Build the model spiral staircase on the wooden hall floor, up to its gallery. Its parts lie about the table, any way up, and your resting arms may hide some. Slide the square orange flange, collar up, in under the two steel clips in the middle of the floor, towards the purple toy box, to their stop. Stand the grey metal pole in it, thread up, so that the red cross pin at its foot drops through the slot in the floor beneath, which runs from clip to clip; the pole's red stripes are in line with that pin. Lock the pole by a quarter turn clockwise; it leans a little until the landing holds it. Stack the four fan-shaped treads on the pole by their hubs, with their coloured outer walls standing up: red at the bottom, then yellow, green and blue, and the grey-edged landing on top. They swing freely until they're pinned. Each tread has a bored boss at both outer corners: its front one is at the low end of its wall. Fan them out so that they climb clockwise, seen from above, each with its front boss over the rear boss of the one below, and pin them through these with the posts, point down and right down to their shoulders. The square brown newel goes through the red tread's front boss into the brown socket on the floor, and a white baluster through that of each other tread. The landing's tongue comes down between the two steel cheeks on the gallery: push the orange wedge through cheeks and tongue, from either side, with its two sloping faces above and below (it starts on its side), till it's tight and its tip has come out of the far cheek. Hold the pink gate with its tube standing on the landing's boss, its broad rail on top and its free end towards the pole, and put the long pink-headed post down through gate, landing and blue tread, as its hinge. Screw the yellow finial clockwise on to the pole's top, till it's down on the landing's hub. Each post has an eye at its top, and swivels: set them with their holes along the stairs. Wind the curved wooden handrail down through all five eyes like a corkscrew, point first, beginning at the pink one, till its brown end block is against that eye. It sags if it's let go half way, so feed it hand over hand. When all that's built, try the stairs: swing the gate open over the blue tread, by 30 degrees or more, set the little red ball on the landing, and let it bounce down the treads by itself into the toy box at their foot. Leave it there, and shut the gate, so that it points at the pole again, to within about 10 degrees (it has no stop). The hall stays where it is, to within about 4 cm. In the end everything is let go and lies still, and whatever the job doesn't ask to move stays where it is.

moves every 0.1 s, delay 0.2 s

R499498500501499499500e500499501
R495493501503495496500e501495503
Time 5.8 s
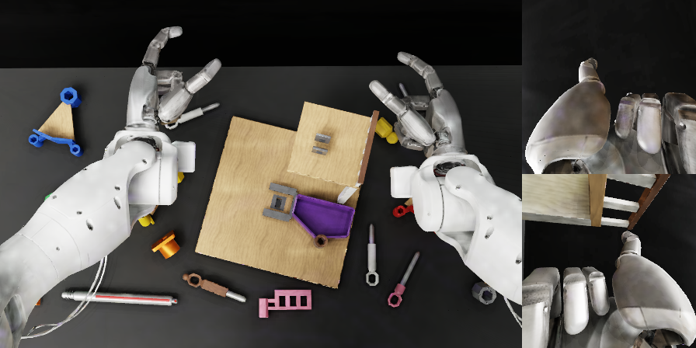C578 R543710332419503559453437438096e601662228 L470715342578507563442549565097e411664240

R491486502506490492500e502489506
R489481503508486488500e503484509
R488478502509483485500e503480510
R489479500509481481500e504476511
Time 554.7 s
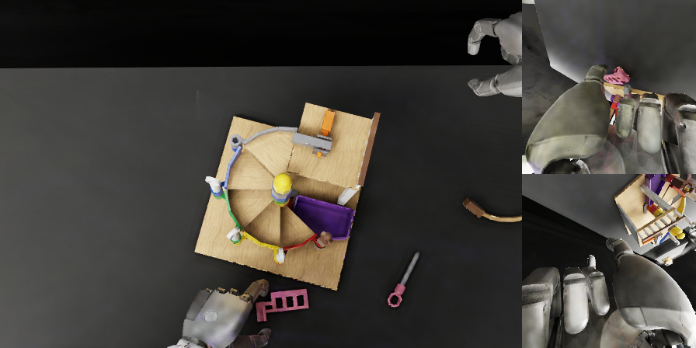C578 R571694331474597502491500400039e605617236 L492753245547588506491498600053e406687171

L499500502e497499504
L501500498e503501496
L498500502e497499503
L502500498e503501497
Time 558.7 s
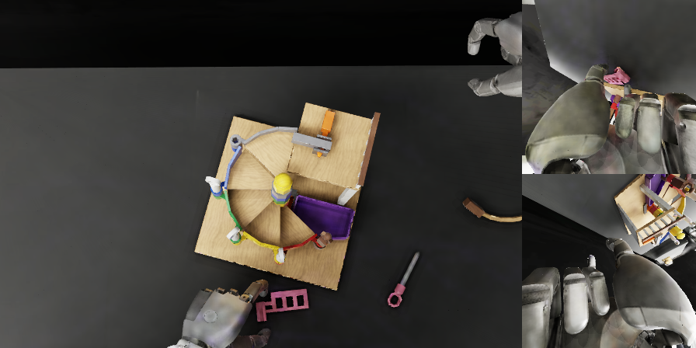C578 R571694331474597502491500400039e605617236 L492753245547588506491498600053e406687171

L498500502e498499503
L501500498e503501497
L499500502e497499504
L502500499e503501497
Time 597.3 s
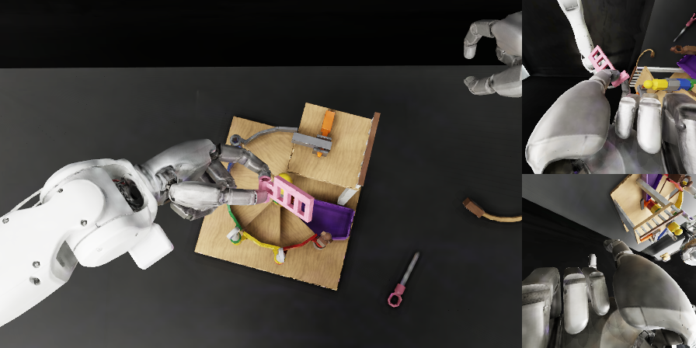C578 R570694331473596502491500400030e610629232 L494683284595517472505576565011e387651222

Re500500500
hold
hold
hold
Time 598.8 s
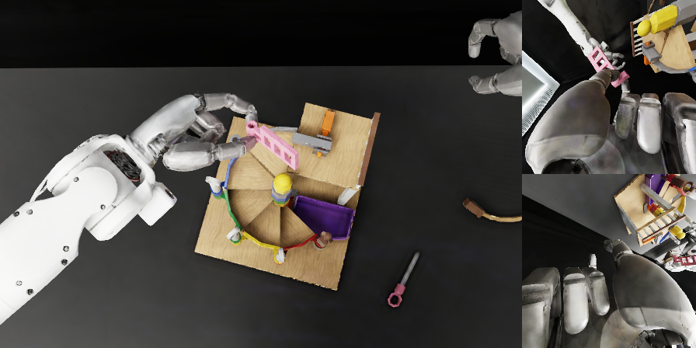C578 R570694331474597502491500400030e610629232 L489689307598520494499534594011e394664223

L491528504516500502492e512522492
L492528499514501503492e511520491
L493526496511501502492e509516492
L495521494507501502492e507512493
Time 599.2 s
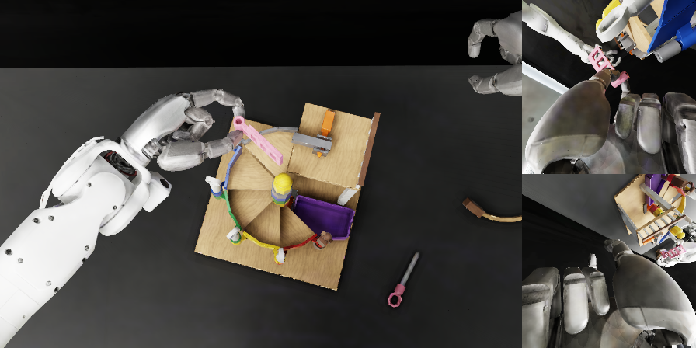C578 R570694331474597502491500400030e610629232 L484702309597524500498506600011e399674220

L497513496504501501492e504507495
L500505498e502503499
hold
hold
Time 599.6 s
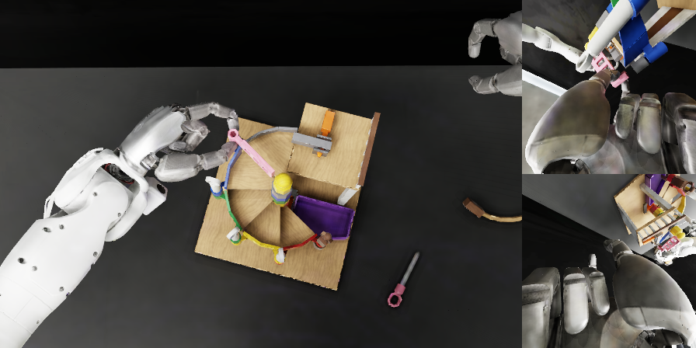C578 R570694331474597502491500400030e610629232 L483707308597525501499501600011e401677218

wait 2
R499501499499500501500e500500499
R494502495498501504500e501502498
R487503491497501508500e503504496
R483504487496502512500e504506495
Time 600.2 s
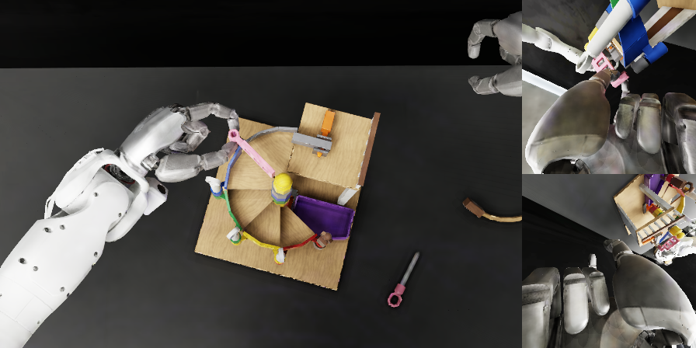C578 R569695330472596501491498400030e610630232 L483707308597525501499501600011e401677218

R477503483494502515500e505508493
R474502480492503518500e506509492
R472501477491504521500e507510490
R472497475490505522500e508510488
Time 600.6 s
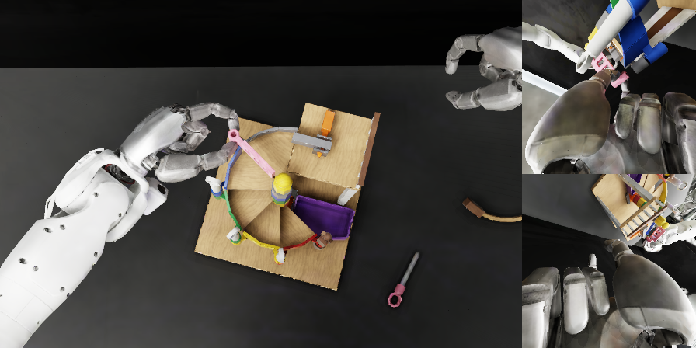C578 R559695323450587494489487401030e612633229 L483707308597525501499501600011e401677218

R472493474489505524500e508510486
R473489474488506525500e508511485
R475486474487507525500e508510484
R479483476487507526500e508509483
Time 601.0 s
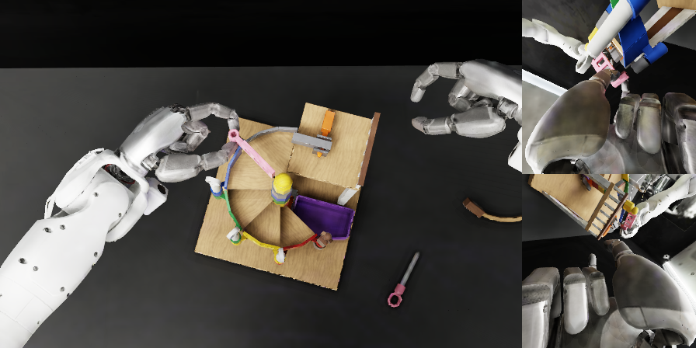C578 R545691311418556486491464407030e616638222 L483707308597525501499501600011e401677218

R482479477486507526500e508508483
R486477478485508526500e508507482
R490477481484508525500e508505482
R493477483484507524500e507504482
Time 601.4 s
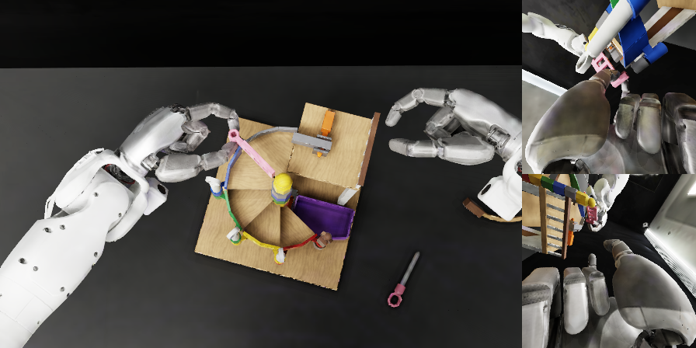C578 R538682302403521488499445416030e619641216 L483707308597525501499501600011e401677218

R496477485485507522500e507503482
R499479486485507521500e506501483
R501481488485507520500e506499484
R503482490485506518500e505499485
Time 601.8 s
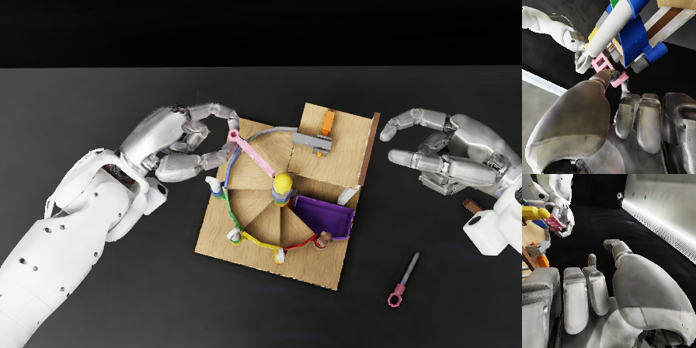C578 R536672295401483498514429430030e621642209 L483707308597525501499501600011e401677218

R504485491486505517500e504498486
R504488492487505515500e504498488
R503489493489504512500e503497489
R503493494491503510500e503497491
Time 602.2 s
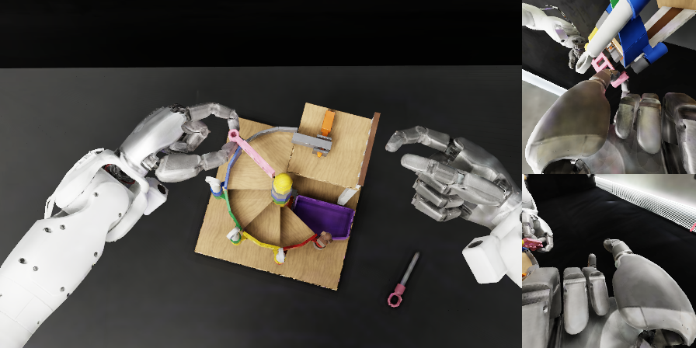C578 R537664292410458512529422444030e623641203 L483707308597525501499501600011e401677218

R503495496492503508500e502498493
R502496497494502506500e501498495
R501499498497501503500e501499497
Re500500499
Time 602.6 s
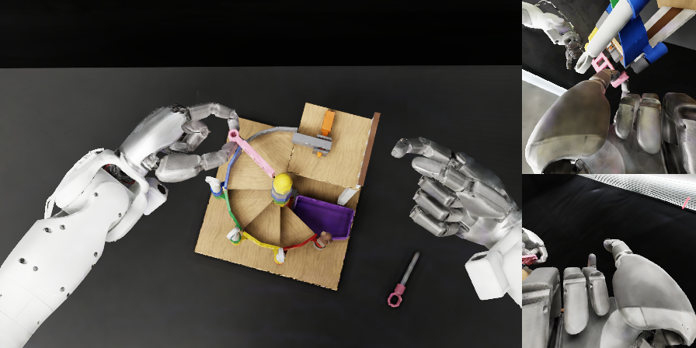C578 R538662290417449521537420452030e624641200 L483707308597525501499501600011e401677218

hold
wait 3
R500500500499500501500e500500500
R500501501497501503500e500502500
R500503502495502505500e499504500
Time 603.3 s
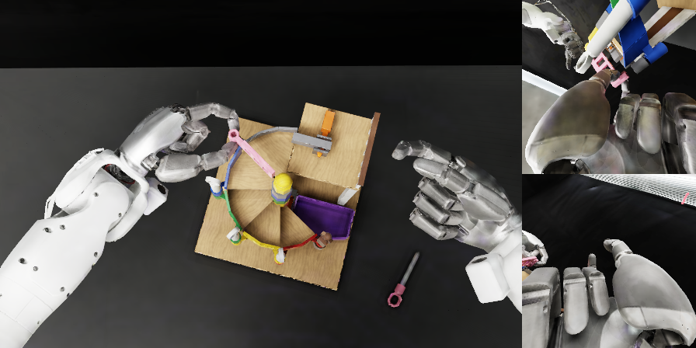C578 R539662289418448523538420454030e624641199 L483707308597525501499501600011e401677218

R500505503492502508500e498507500
R501507503490503511500e498509500
R501510503488505513500e497511500
R502512505486506515500e497513499
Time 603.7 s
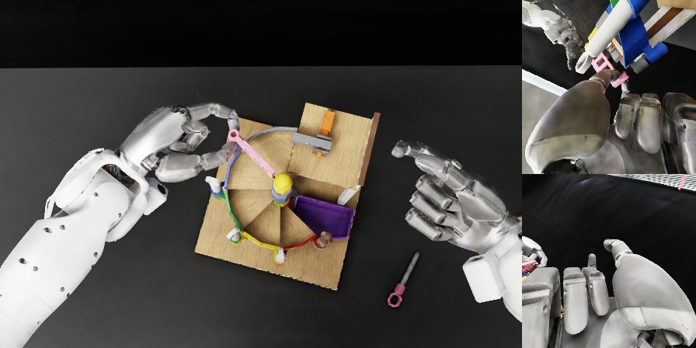C578 R539664291425442531546420461030e624644199 L483707308597525501499501600011e401677218

R504517505483507517500e496515498
R506521504481508518500e496516496
R507526503480508519500e495517494
R508531502479509520500e494518493
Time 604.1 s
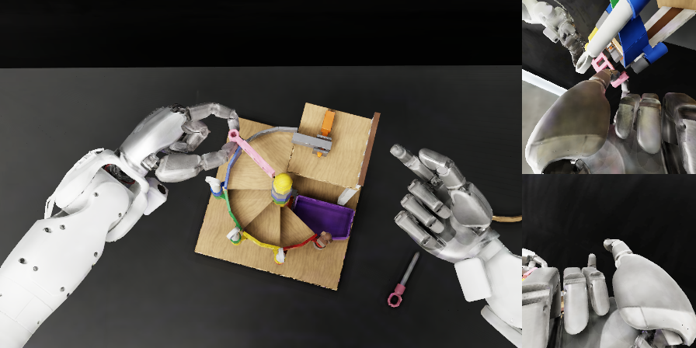C578 R541671293446436555562426474030e622649198 L483707308597525501499501600011e401677218

R510535500477511521500e494519491
R511540497475512522500e494519488
R511545493475512521500e493519486
R510548488474513521500e493518484
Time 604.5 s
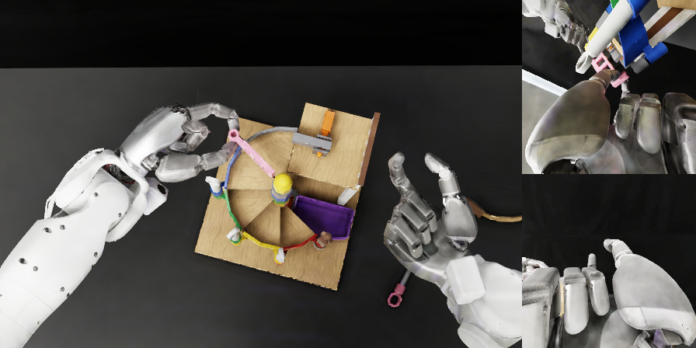C578 R546689292482451585583445486030e619658193 L483707308597525501499501600011e401677218

R510551483473513521500e492517482
R509552478474513521500e492516480
R507552473474514520500e491514479
R506551469474514519500e491513478
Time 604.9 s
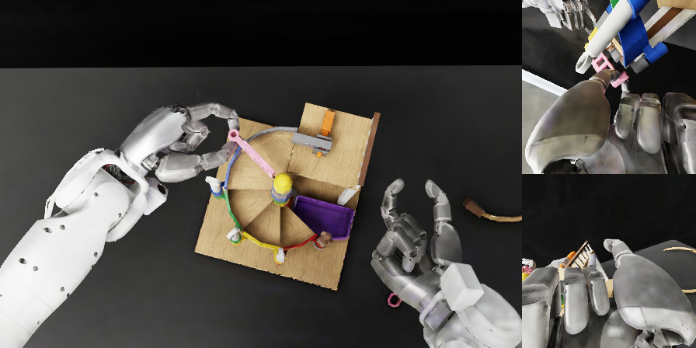C578 R550708285509482598593466486030e616664186 L483707308597525501499501600011e401677218

R504549465474514519500e491510477
R502546462475514518500e491509477
R500542461477513517500e491507477
R498537460479512516500e492505478
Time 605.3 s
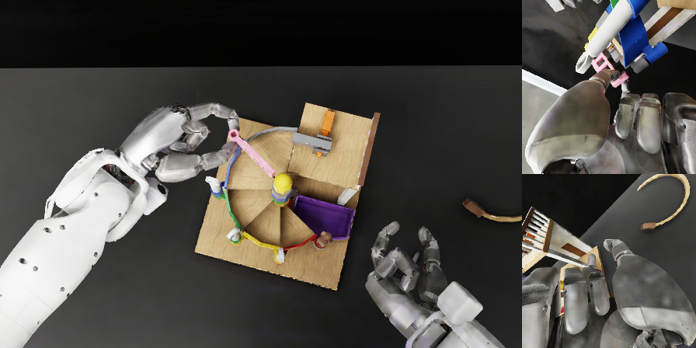C578 R552729270529527592596487474030e613669177 L483707308597525501499501600011e401677218

R497532461480512514500e493503479
R497527464482511512500e493502481
R496521467485509511500e494501483
R496517471487508509500e495500486
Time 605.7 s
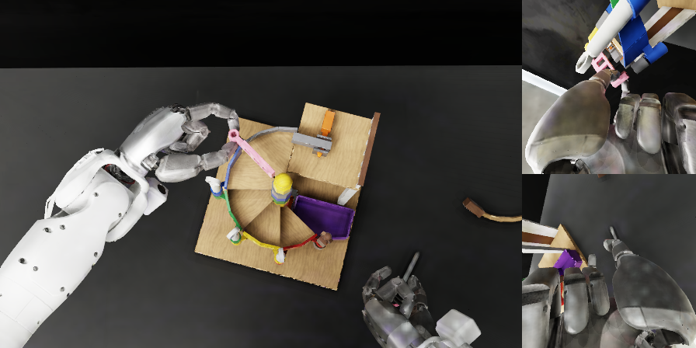C578 R550743253535559573591497459030e609671168 L483707308597525501499501600011e401677218

R497513477490507507500e496500489
R498509484493505505500e497500492
R498504491496503503500e498500495
R499501497e499500498
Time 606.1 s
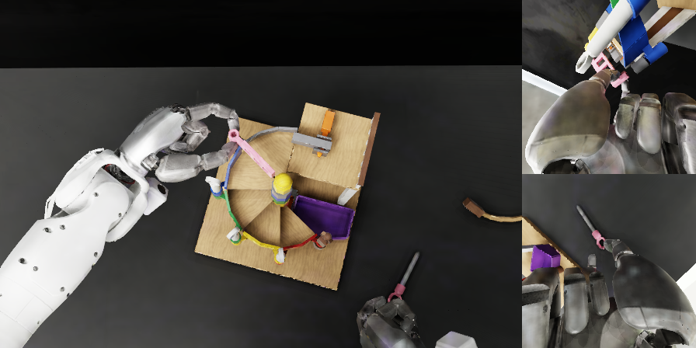C578 R549749243534574559587500450030e608671163 L483707308597525501499501600011e401677218

hold
hold
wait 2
R501501501500500500513
R501502502500500500513
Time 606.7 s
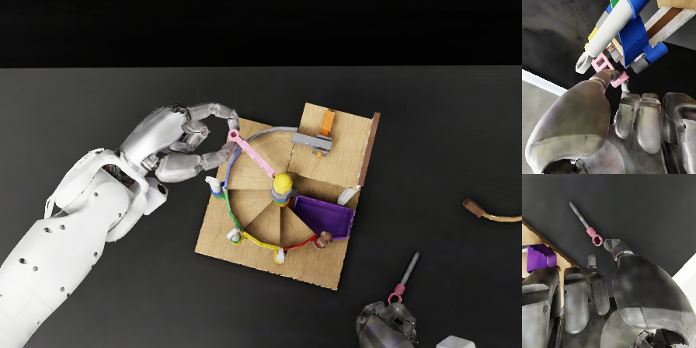C578 R548749243533575558586501449030e607671162 L483707308597525501499501600011e401677218

R501502503501500500507
R501502502501500500496e493504492
R501502503e492505491
R501502501
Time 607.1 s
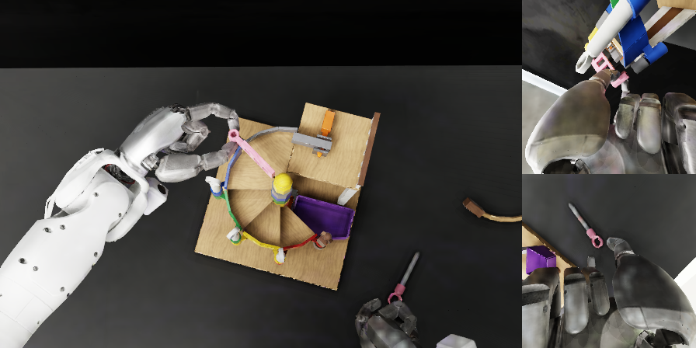C578 R549750244534574558586501449042e606671162 L483707308597525501499501600011e401677218

R502502502
R501502502
R501501503e493504494
R501502503e492504492
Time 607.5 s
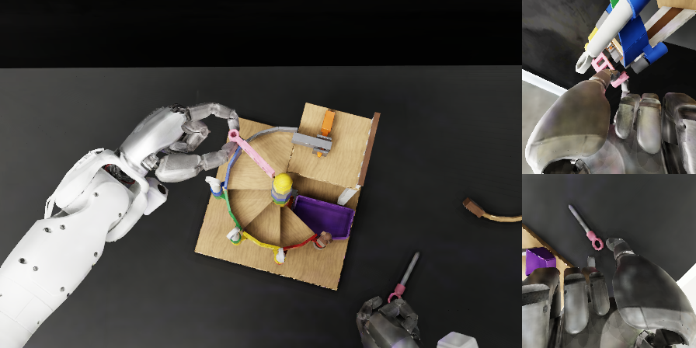C578 R550751244534574558586501449040e604673160 L483707308597525501499501600011e401677218

R501503501
R502502502
R501501502
R501501502501500500494
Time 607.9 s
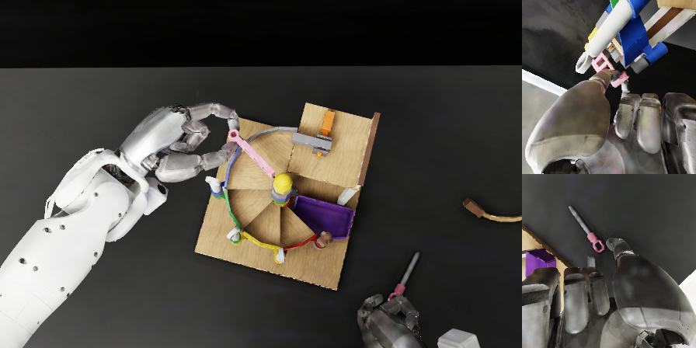C578 R550752245534574558586501449040e602674159 L483707308597525501499501600011e401677218

R501502502501500500494e494504495
R501502503e493504495
R500502502
R501501502
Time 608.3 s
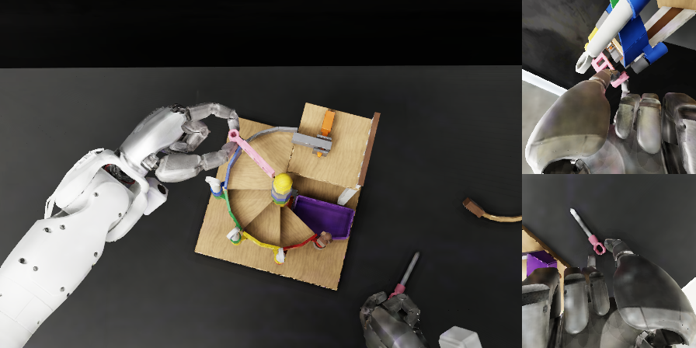C578 R551753246534574558586501449033e601675158 L483707308597525501499501600011e401677218

R501502502
R501502503
R501502503
R501502502e494503497
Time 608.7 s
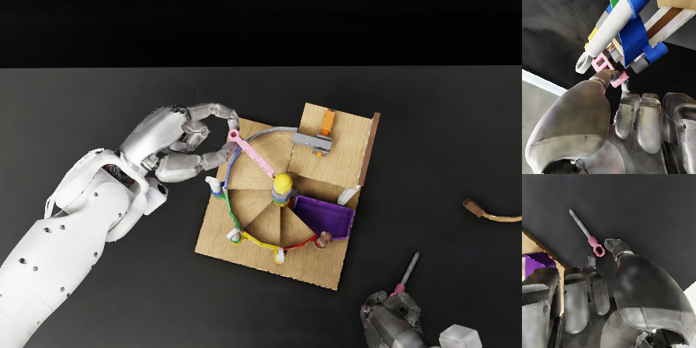C578 R551753247534574558586501449033e600675158 L483707308597525501499501600011e401677218

Re494503496
R500501500
R500501500
hold
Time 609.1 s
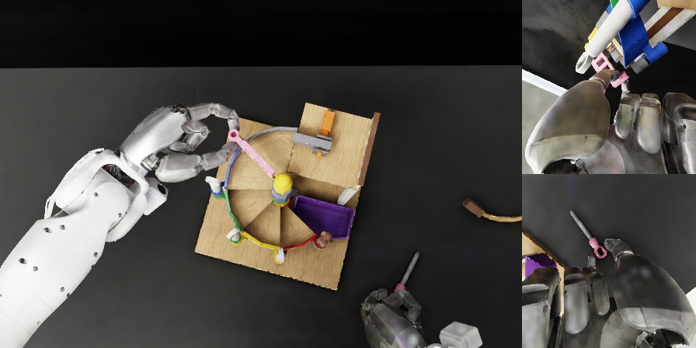C578 R552754248534574558586501449033e599676157 L483707308597525501499501600011e401677218

hold
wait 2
R500500500500500500469
R500500500500500500469
R500500500500500500491
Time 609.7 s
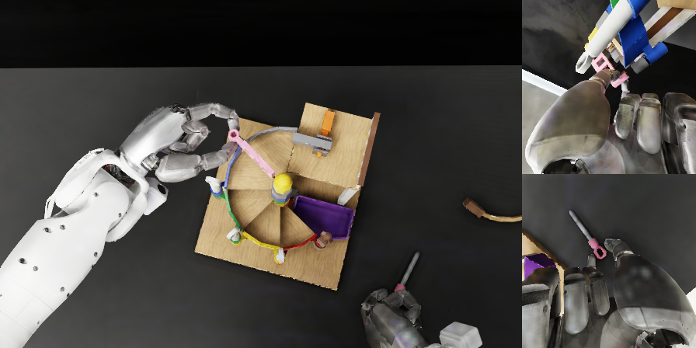C578 R552754248534574558586501449012e599676157 L483707308597525501499501600011e401677218

hold
hold
hold
hold
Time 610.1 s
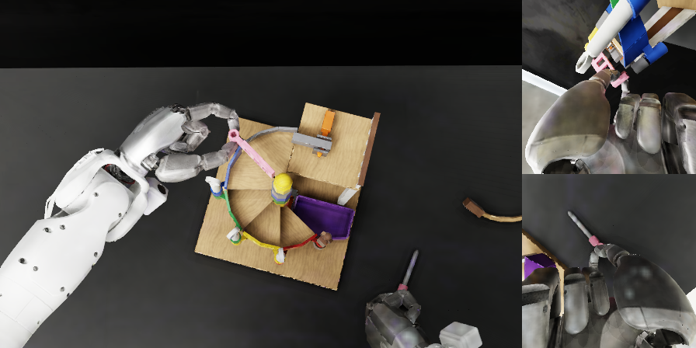C578 R552754248534574558586501449000e599676157 L483707308597525501499501600011e401677218

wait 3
R500500500500500500514
R500500500500500500508
hold
hold
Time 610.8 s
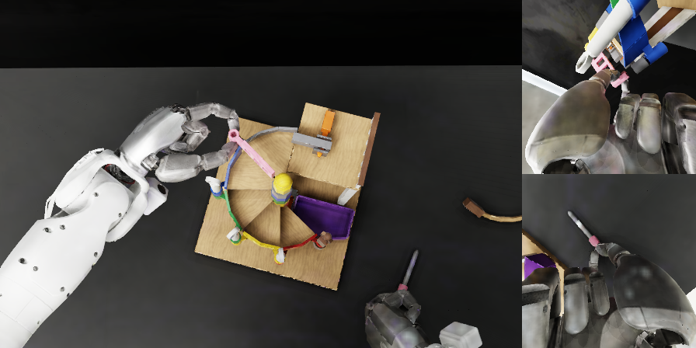C578 R552754248534574558586501449008e599676157 L483707308597525501499501600011e401677218

hold
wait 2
R500500500500500500515
R500500500500500500515
R500500500500500500507
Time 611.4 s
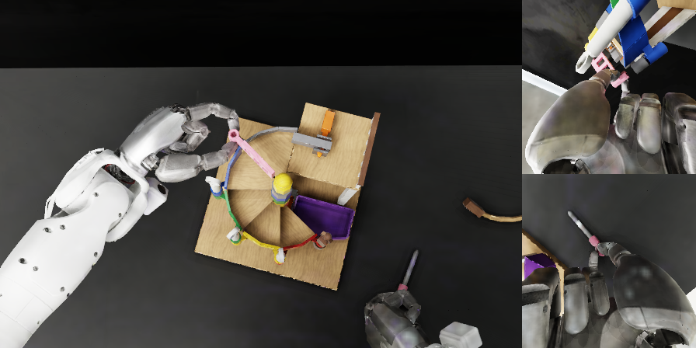C578 R552754248534574558586501449012e599676157 L483707308597525501499501600011e401677218

hold
hold
hold
hold
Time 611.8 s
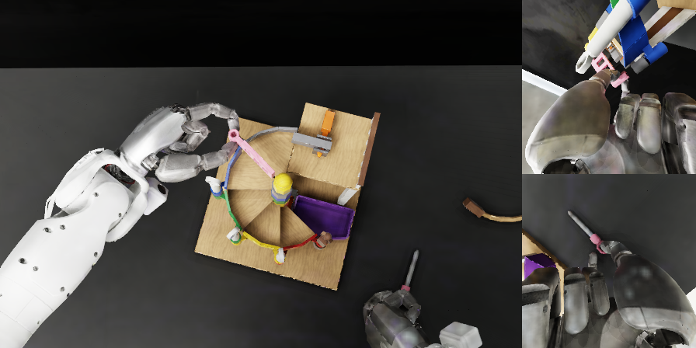C578 R552754248534574558586501449019e599676157 L483707308597525501499501600011e401677218

R500500500500500500517
R500500500500500500517
R500500500500500500508
hold
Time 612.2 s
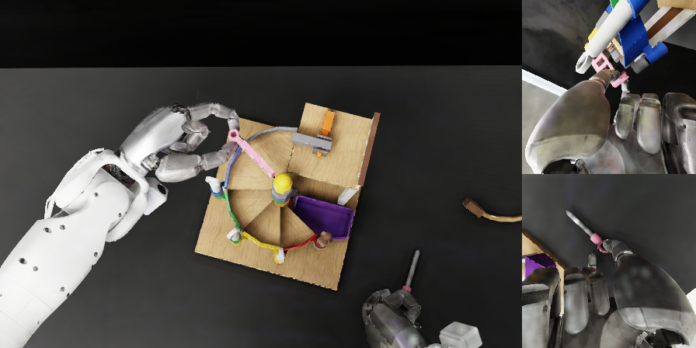C578 R552754248533574559586502449034e599676157 L483707308597525501499501600011e401677218

hold
hold
hold
R500501499500500500510
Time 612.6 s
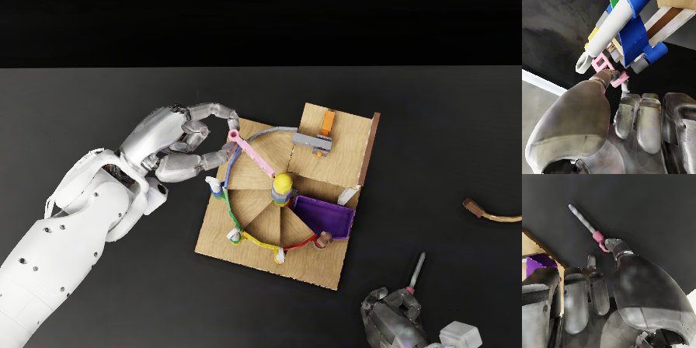C578 R552754248534574559586502449035e599676157 L483707308597525501499501600011e401677218

R500501499500500500510
R501502499499500500505
R501502498
R500502498
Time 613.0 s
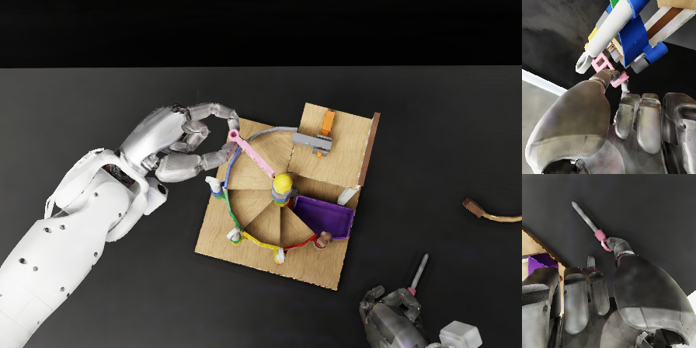C578 R552754248533573559586502449043e599676157 L483707308597525501499501600011e401677218

hold
R499497499
R498495498
R496488493
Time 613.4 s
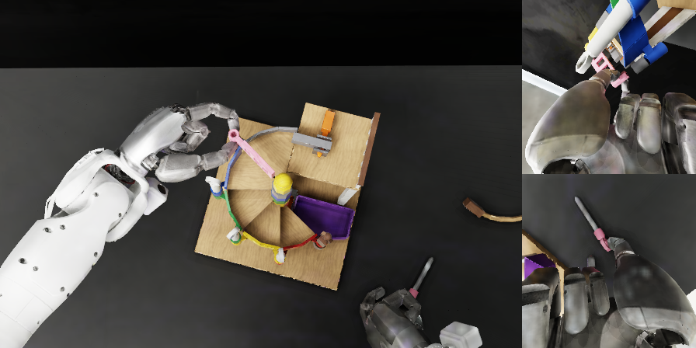C578 R551754247533574558586501449043e600675157 L483707308597525501499501600011e401677218

R494480488
R495482489
R496486491
R498493495
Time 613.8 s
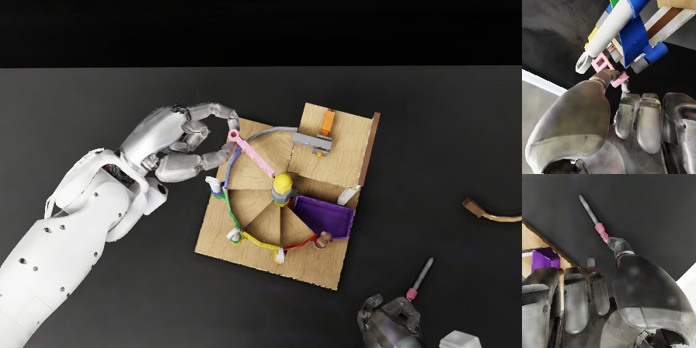C578 R549747244533574558586502449043e601673155 L483707308597525501499501600011e401677218

hold
hold
hold
R501500502501499499500e500500501
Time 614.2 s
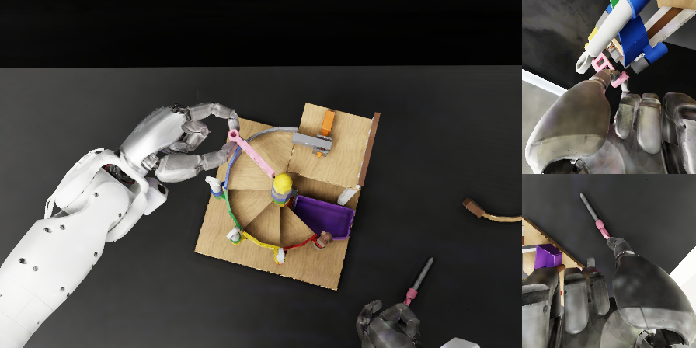C578 R549745243533574558586502449043e601672154 L483707308597525501499501600011e401677218

R503500505502499497500e501501503
R504499509503498495500e502502506
R507499514505497493500e502504508
R509498519508497491500e502504511
R511496523509496489500e503505514
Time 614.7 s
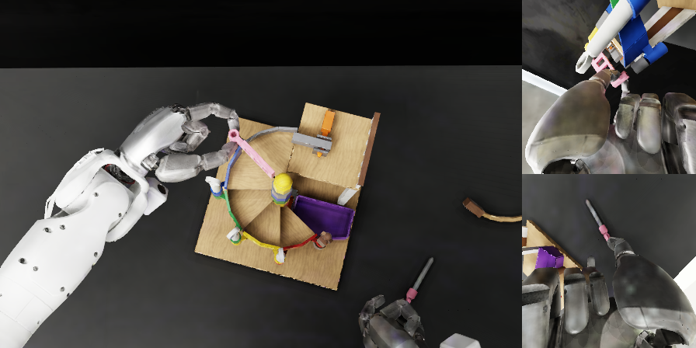C578 R551746246537568563588497452043e602673156 L483707308597525501499501600011e401677218

R513494527511495487500e504505517
R513491531513495485500e504505519
R514487536514494483500e504506521
R514483539516493481500e505505523
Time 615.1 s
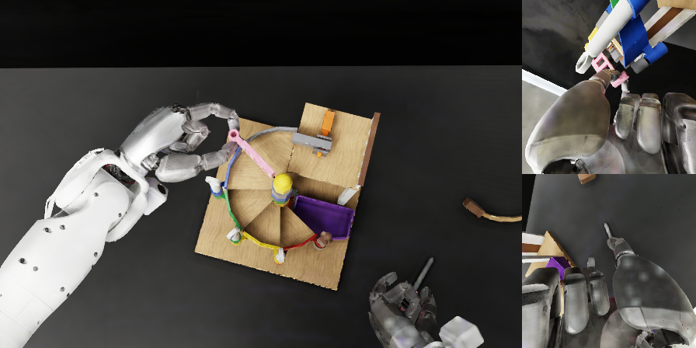C578 R557744258544548576589487457043e604675163 L483707308597525501499501600011e401677218

R513478540518493480500e505503525
R512473542519492480500e506502526
R510468543520492479500e506500527
R508463542522491478500e506499528
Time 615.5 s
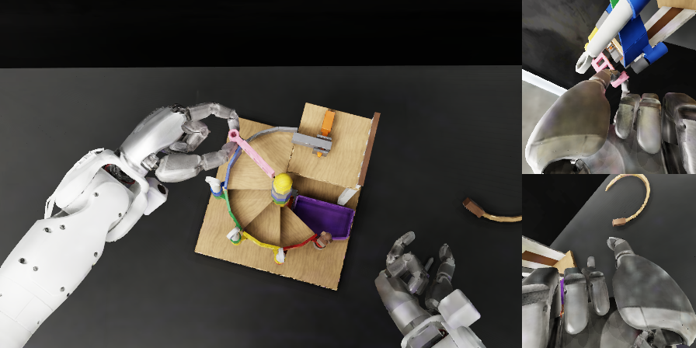C578 R563735275544512589587470461043e606676173 L483707308597525501499501600011e401677218

R505459540523490477500e506497528
R501456538524490476500e505495528
R497453534525489476500e505494528
R494452530525489476500e506491527
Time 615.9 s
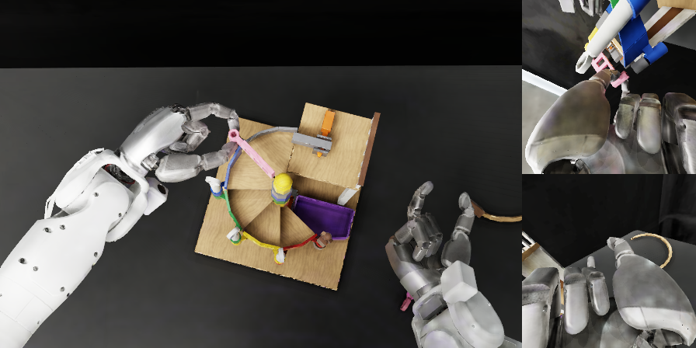C578 R566715294523461589577451459043e609674187 L483707308597525501499501600011e401677218

R491454525524489475500e506489527
R488455520524488475500e506487525
R487458516524487475500e506486524
R486463512523487475500e505485522
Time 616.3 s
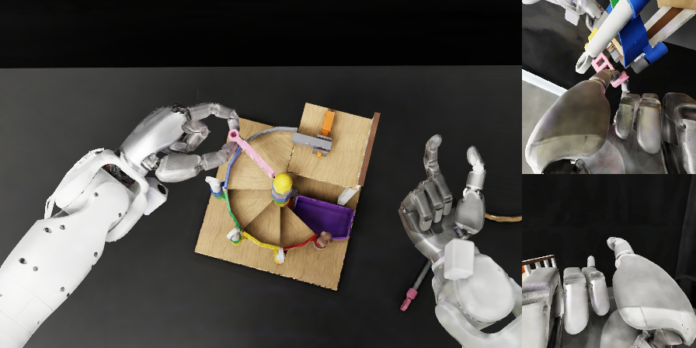C578 R563698304491432573566441453044e611670196 L483707308597525501499501600011e401677218

R487469508521487475500e505484520
R488474504520487475500e505483518
R489480502519488475500e505483517
R491486500517488476500e504482515
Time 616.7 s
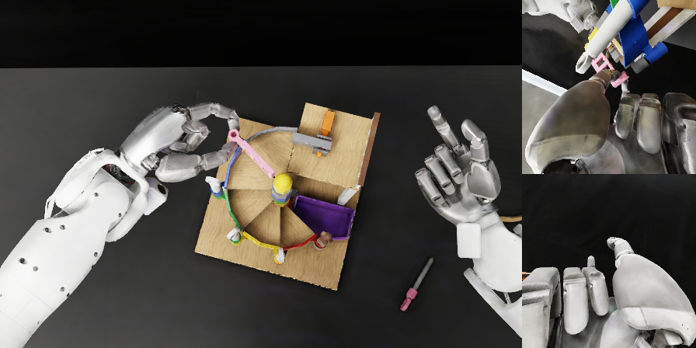C578 R556683308445425538550435443044e613663206 L483707308597525501499501600011e401677218

R495490500515489477500e504482513
R499494500513490477500e504483511
R502497499512491478500e504484509
R504500499510492480500e503485508
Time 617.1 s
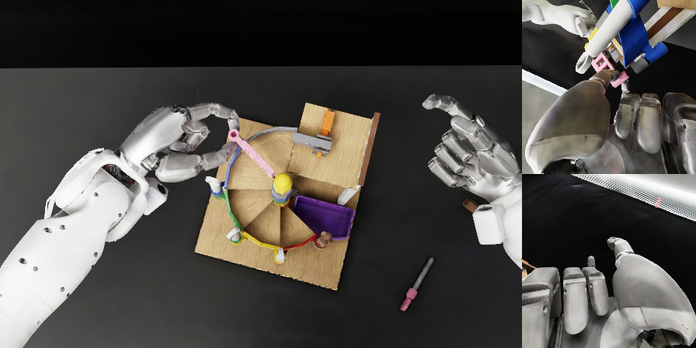C578 R554679308417446511535432435044e615656212 L483707308597525501499501600011e401677218

R506502500508492481500e503486507
R508503500507493483500e502488505
R509503500506495486500e502490504
R508503500505496488500e502491503
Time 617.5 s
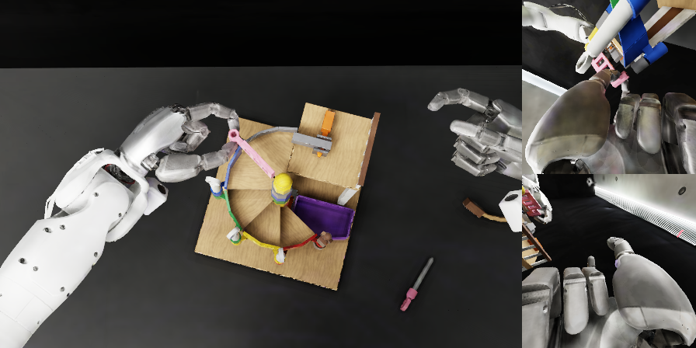C578 R556680307405468497525432431044e616651214 L483707308597525501499501600011e401677218

R507502500504497490500e502493502
R506501500502498493500e501495501
R504501500501499496500e501497501
Re500499501
